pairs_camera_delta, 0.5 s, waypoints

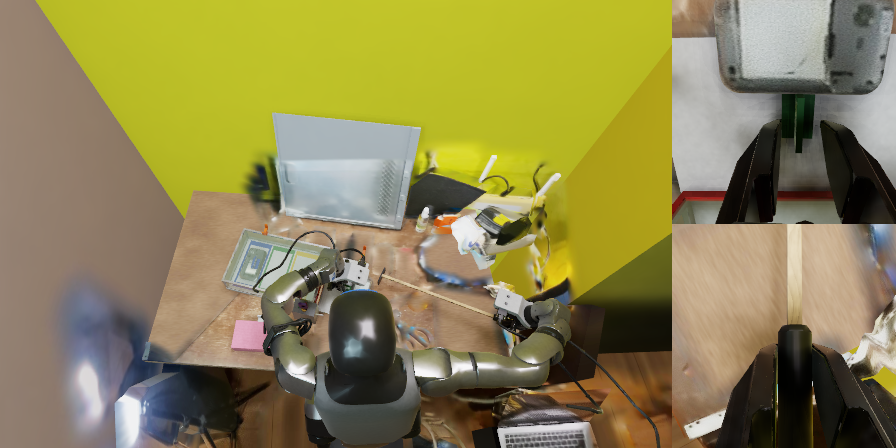R 435 252 1064, -37 29 88, 44 -78 44, 18. L 24 182 1191, 23 54 81, -27 83 -48, 24. Camera 1156, -2 -50 -87

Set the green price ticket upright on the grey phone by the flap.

R: position x=-1 y=-1 z=+0 rotation rx=+0.0 ry=+0.1 rz=+0.1 grip=-18 | L: position x=+5 y=-1 z=+0 rotation rx=+0.5 ry=+1.4 rz=+0.8 grip=-24
